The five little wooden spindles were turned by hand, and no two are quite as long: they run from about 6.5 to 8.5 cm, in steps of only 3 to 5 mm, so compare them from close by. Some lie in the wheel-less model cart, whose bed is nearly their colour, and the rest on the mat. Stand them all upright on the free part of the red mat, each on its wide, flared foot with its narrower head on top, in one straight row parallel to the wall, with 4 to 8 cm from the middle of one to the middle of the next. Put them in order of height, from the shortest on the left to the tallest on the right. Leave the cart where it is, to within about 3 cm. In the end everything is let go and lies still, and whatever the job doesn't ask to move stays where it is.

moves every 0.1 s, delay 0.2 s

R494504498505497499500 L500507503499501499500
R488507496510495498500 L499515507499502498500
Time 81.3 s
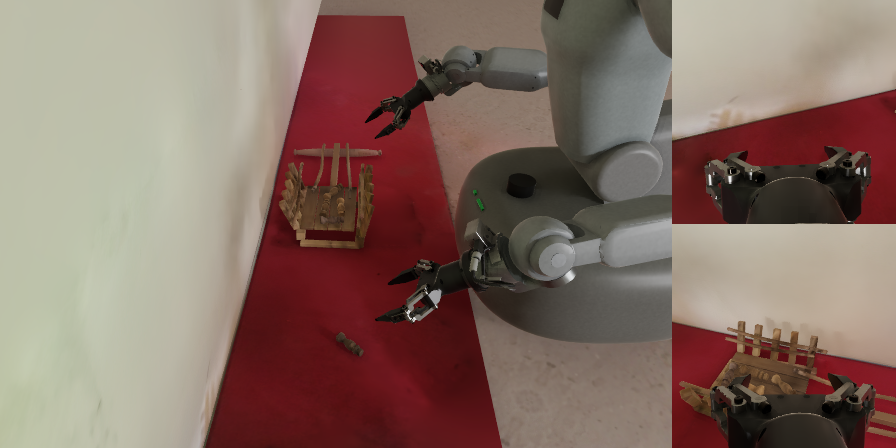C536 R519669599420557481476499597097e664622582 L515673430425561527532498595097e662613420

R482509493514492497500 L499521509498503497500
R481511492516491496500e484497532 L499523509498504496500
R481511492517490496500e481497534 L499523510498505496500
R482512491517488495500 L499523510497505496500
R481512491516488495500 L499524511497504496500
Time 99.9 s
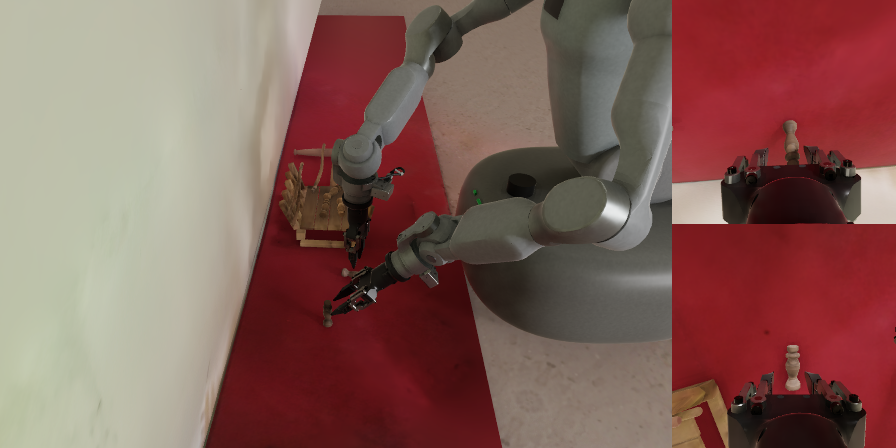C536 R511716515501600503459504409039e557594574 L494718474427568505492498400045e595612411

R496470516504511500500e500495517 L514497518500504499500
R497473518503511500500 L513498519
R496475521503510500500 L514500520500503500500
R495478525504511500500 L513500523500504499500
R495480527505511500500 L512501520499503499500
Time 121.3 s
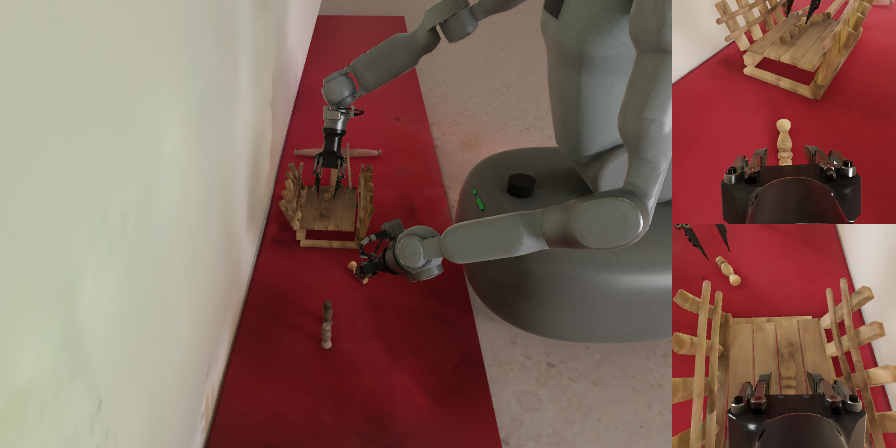C536 R491711574489588453401494513045e576596611 L514724511471572563589496546045e611625430

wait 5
R499506498 L498505504
R499510496 L496509508
R499508496 L498508506
R499506497 L499508503
R499506499 L498508503
R499506498 L498507505499500499500
R499504499 L498505502
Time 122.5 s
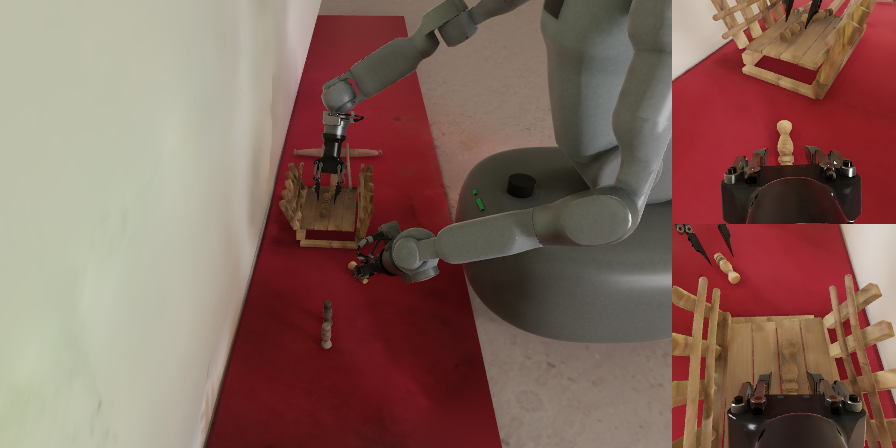C536 R491715572489588453401494513045e575598608 L512728514471572563589497546045e608626433

R499504499 L498504501e492498498
R499504499 L499505502e492498499
R499505498 L499506502
R499505498 L499506502
R499503499 L499503502
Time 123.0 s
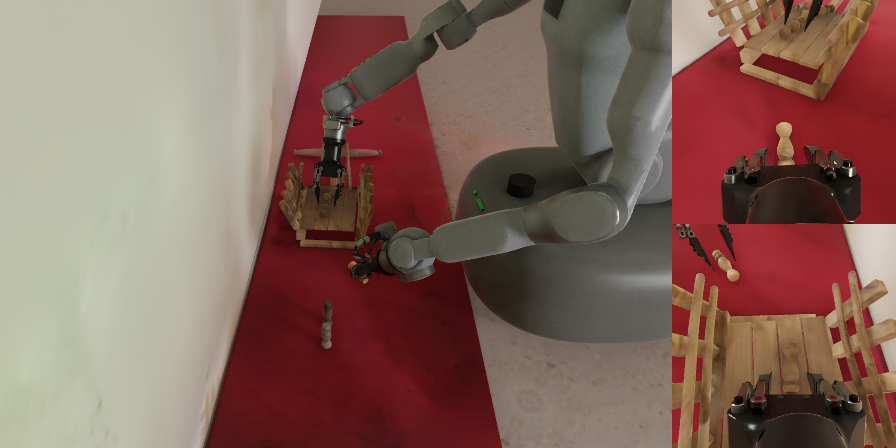C536 R491717571489588453401494513045e573598605 L511730516471573562589497546045e605625435

hold
R498499501
R498499501
hold
hold
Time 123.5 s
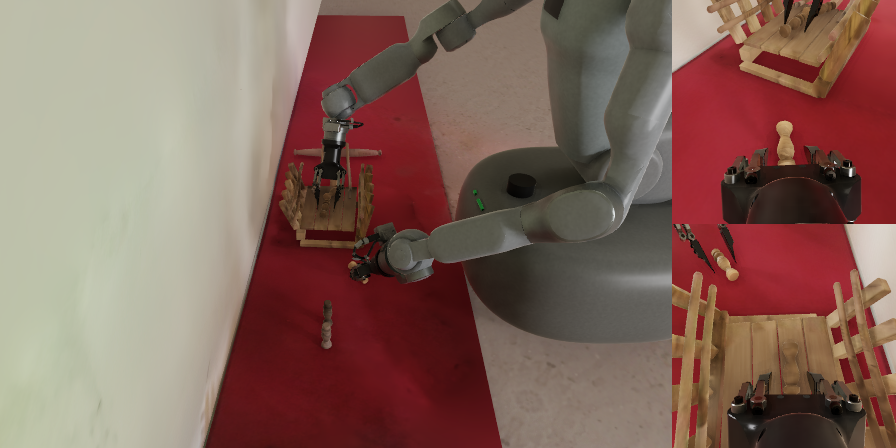C536 R490718571489588453401494513045e573599604 L511731516471573562589496546045e604625436

hold
R500500500499499500460 L500500500500500500460
R500500500499499500460 L500500500500500500460
R500500501500501500466 L500500500500500500466
R500500500500500500481 L500500500500500500481
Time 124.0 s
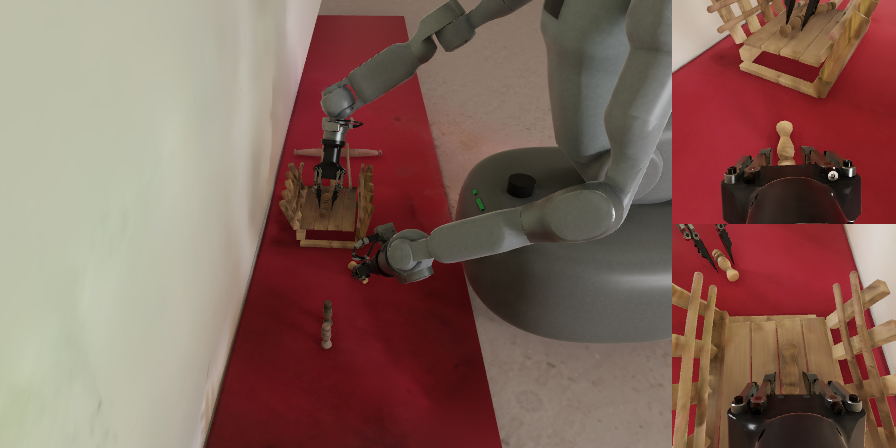C536 R490718571489587453401494513020e572599603 L511731516471573562589496546020e604625436

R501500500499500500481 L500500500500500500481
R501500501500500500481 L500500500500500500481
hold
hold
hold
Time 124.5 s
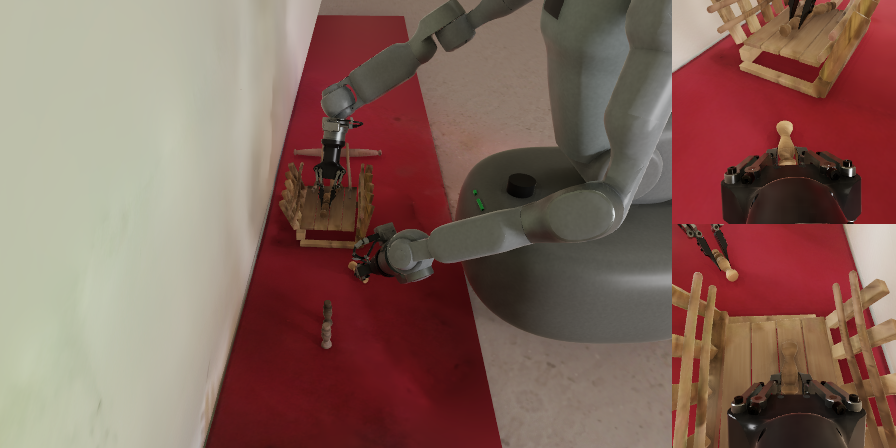C536 R490717570489587452401494513020e573599604 L511731516471573562589496546020e604625435

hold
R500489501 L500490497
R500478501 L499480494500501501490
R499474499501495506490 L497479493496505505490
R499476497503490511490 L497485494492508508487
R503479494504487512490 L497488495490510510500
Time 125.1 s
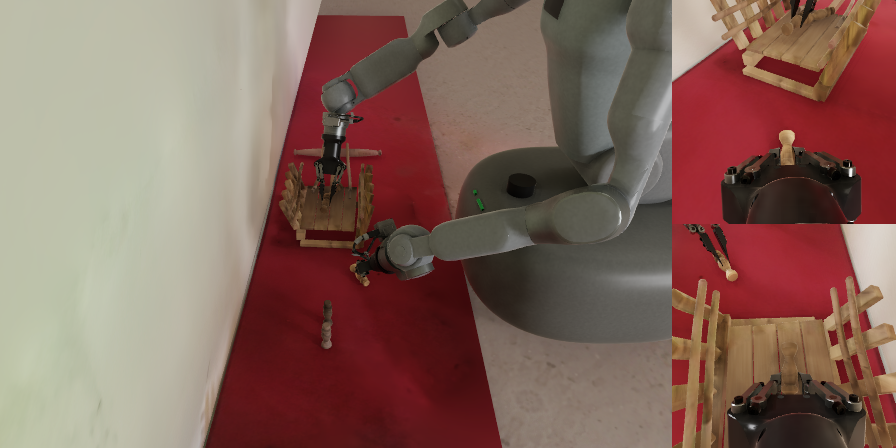C536 R490711571487587453401491511020e576597610 L510725514471574561590500543000e605625432

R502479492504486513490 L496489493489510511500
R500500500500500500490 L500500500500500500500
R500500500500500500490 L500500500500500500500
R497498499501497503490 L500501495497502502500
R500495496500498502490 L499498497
